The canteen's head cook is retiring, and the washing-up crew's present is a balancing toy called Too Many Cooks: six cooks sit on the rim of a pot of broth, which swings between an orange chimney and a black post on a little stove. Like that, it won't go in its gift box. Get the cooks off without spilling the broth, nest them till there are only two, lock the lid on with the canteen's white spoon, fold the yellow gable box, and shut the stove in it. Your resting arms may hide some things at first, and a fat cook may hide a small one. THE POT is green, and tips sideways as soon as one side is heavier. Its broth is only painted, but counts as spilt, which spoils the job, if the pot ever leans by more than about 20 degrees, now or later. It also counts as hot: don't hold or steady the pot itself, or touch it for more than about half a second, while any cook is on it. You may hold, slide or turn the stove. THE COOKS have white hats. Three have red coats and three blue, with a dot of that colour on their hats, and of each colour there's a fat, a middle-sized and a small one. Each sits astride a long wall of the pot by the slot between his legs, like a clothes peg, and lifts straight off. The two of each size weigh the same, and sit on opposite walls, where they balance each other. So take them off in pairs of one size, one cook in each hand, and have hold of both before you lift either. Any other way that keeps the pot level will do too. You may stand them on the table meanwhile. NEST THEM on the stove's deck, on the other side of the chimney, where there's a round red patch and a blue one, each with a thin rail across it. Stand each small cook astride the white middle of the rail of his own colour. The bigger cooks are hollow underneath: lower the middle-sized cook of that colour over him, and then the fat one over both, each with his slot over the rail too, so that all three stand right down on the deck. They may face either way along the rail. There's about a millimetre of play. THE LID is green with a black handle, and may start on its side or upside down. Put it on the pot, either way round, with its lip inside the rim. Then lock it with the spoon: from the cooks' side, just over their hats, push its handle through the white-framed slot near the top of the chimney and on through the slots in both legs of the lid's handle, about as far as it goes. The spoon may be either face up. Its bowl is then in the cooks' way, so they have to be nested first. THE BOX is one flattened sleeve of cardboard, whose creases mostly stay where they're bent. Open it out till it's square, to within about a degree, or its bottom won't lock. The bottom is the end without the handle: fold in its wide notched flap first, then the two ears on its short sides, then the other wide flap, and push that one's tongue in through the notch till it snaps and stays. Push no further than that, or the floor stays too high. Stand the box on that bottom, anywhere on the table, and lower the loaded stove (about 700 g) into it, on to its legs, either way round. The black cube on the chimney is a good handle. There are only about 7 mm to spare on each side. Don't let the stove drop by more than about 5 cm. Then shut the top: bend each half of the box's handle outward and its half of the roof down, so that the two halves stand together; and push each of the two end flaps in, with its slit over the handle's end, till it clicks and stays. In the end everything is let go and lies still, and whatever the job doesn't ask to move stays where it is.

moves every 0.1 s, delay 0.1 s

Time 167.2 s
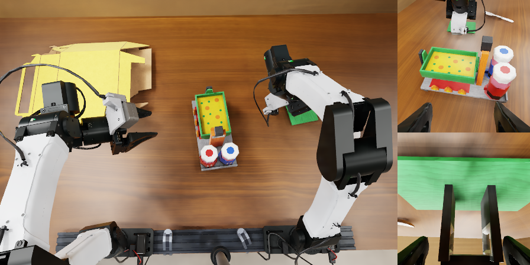C573 R586688335565575515478500598046 L475645300588540526529498404052

R499499501500500500483
R499499500500500500491
R499499501500500500491
R499499501500500500491
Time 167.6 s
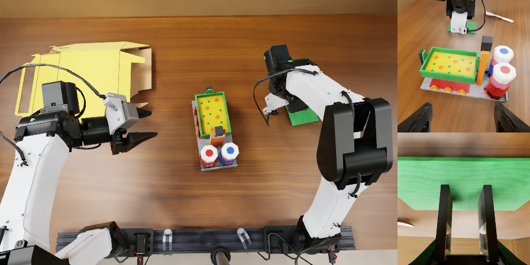C573 R586687335565574515478500598038 L475645300588540526529498404052

R498488505502500501490
R498476510505500501490
R494465511507502503490
R491455512509503506490
R485448511513507509490
